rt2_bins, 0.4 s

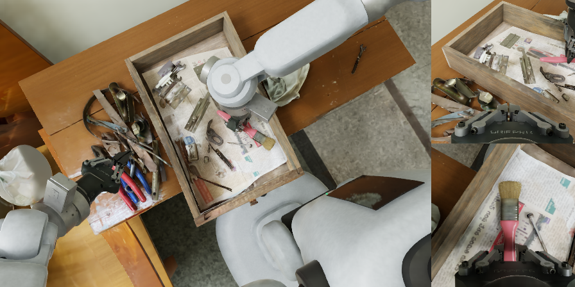R 319 37 21, -15 -8 -99, -48 87 0, 17. L 369 325 146, 36 -61 -71, -86 -51 0, 4. Camera 179 198 906, 15 -8 -99, -47 -88 0

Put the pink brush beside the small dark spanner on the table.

0 127 128 151 127 128 123 255 128 128 128 128 128 128 245
